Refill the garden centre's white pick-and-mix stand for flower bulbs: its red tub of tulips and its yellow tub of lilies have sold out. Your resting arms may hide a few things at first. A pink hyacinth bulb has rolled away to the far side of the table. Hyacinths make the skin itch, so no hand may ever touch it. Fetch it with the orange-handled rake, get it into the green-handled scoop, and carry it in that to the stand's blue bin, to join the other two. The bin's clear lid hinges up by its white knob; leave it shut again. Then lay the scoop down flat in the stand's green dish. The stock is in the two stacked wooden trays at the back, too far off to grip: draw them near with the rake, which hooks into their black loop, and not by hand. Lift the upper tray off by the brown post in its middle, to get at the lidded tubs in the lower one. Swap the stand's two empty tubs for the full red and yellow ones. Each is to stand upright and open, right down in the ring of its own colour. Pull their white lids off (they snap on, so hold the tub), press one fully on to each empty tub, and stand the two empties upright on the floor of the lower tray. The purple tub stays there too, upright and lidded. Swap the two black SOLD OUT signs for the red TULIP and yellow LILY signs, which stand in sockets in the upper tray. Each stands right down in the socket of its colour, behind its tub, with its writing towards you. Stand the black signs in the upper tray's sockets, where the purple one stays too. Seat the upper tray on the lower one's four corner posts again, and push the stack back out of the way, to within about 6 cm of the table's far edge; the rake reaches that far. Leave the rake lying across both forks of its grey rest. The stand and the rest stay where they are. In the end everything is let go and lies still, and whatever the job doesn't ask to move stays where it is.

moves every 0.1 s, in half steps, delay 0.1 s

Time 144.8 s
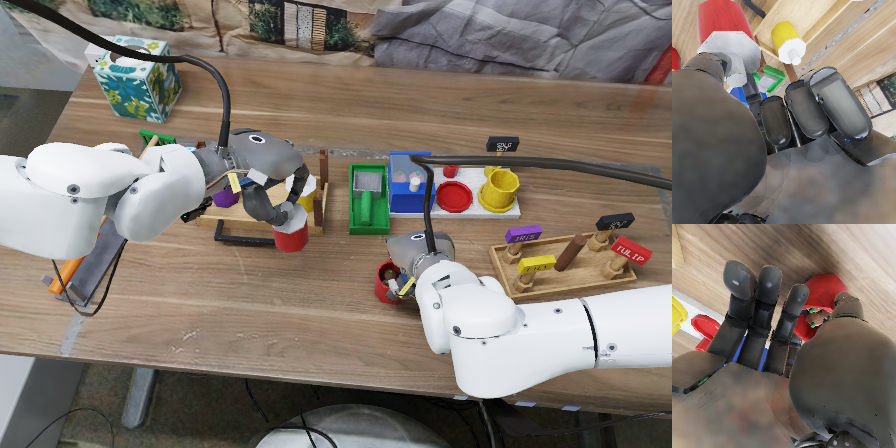C558 R521690341456590509519500598049e596596281 L478654353497600504527497596014e395549281

L445444614502488502490
Re497488508 L447446614504490502490
Re495486509 L454472599502492502490
L458500583502492502490
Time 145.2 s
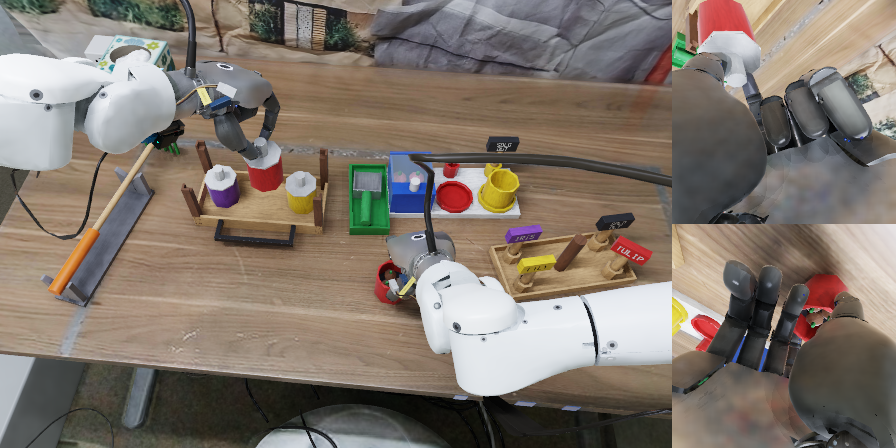C558 R521690341456589509519500598049e596595281 L468644374497600505520496598014e397547282

L470550555e517538532
L480582538500496500490e520554534
L493610513
L498618502
